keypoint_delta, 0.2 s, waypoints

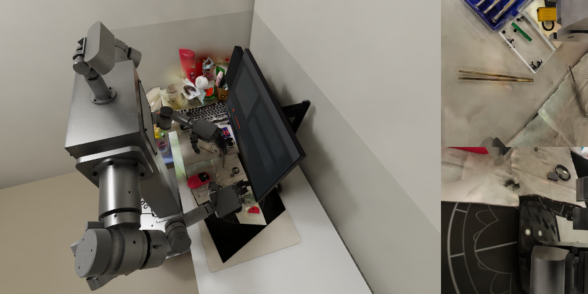R 20 900 394, -17 79 59, -97 -23 2, 71, tips -60 -52 145, -80 -135 144, -54 -150 141, -6 -90 64. L -60 914 617, -15 97 -21, 99 15 0, 98, tips -59 60 142, -82 170 130, -59 195 128, -11 105 32. Camera 973, 0 82 57, 100 0 0

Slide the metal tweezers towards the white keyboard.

R497495509507504495497508490t500499500i500500500r500500500 L485503503507501504498499493t500501500i500500500r500500500
